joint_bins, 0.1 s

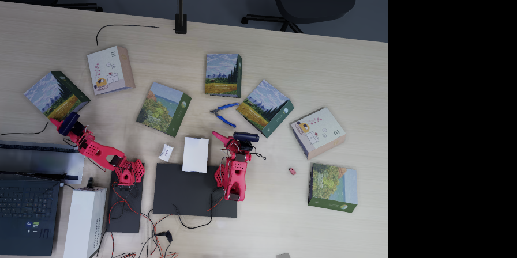R joints 5 -96 87 70 69, 126 -197 38, 48 -5 -88, -41 -89 -18, 115. L joints -62 34 30 -50 6, 152 483 54, 43 86 -25, -6 -25 -97, 20. Camera -3 -5 945, 17 -4 -98, 6 -100 5

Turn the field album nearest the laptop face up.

128 128 128 128 128 255 135 130 129 124 128 43
